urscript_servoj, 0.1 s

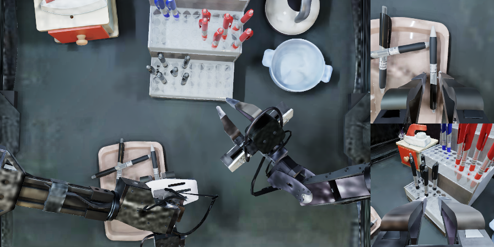R joints 19 -2 44 -89 60 129, 48 -81 170, 69 63 -36, 68 -74 0, 16. L joints -17 31 -1 5 71 61, -105 58 22, 14 15 -98, 16 -98 -13, 16. Camera 1 1 852, 2 -1 -100, 1 -100 1
servoj([0.3394, -0.0314, 0.7668, -1.5469, 1.0394, 2.2436]) # right
rq_move(190) # right
servoj([-0.2937, 0.5346, -0.0150, 0.0911, 1.2317, 1.0563]) # left
rq_move(189) # left

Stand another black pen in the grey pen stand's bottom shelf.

rq_move(192) # right
servoj([-0.2864, 0.5497, -0.0120, 0.0903, 1.2312, 1.0560]) # left
rq_move(192) # left
